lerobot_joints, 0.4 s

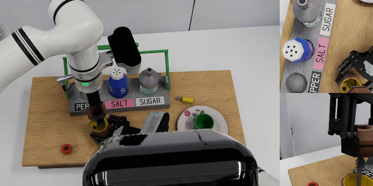R joints 14 125 -123 -58 -60 -25 66, 348 109 141, 44 83 -34, 88 -47 0, 46. L joints -72 -91 119 75 109 99 -162, 351 110 240, 0 -1 -100, -97 -26 0, 46. Camera -26 35 971, 50 -4 -87, -7 -100 0
{"right_j1.pos": 14.4, "right_j2.pos": 124.9, "right_j3.pos": -123.2, "right_j4.pos": -57.9, "right_j5.pos": -59.8, "right_j6.pos": -25.0, "right_j7.pos": 65.8, "right_grip.pos": 76, "left_j1.pos": -71.7, "left_j2.pos": -91.2, "left_j3.pos": 118.9, "left_j4.pos": 74.7, "left_j5.pos": 109.2, "left_j6.pos": 99.1, "left_j7.pos": -162.0, "left_grip.pos": 76}

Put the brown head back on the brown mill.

{"right_j1.pos": 14.4, "right_j2.pos": 124.9, "right_j3.pos": -123.2, "right_j4.pos": -57.8, "right_j5.pos": -59.8, "right_j6.pos": -25.0, "right_j7.pos": 65.8, "right_grip.pos": 3, "left_j1.pos": -71.0, "left_j2.pos": -92.9, "left_j3.pos": 120.3, "left_j4.pos": 72.5, "left_j5.pos": 110.6, "left_j6.pos": 97.4, "left_j7.pos": -160.8, "left_grip.pos": 0}
